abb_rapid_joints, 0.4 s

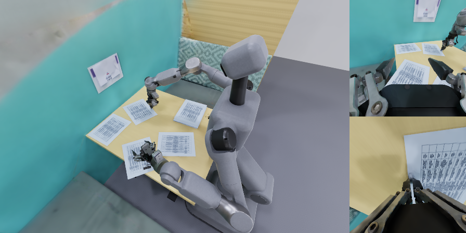R joints -145 -77 80 48 4 29 -55, 681 -146 14, 16 -7 -98, 41 91 0, 9. L joints 97 -61 -71 -135 -41 34 25, 415 328 214, 92 -28 -28, -28 -96 3, 88. Camera -23 672 991, 34 -61 -72, -87 -49 0
T_ROB_R: MoveAbsJ [-144.9,-77.0,80.5,47.7,4.4,29.1,-55.1], vmax, fine, tool0;
T_ROB_R: g_MoveTo 8.6;
T_ROB_L: MoveAbsJ [97.0,-60.6,-70.9,-134.6,-40.9,33.6,24.6], vmax, fine, tool0;
T_ROB_L: g_MoveTo 88.2;

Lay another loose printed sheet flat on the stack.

T_ROB_R: MoveAbsJ [-143.0,-76.4,80.9,49.0,5.4,29.3,-56.6], vmax, fine, tool0;
T_ROB_R: g_MoveTo 0.0;
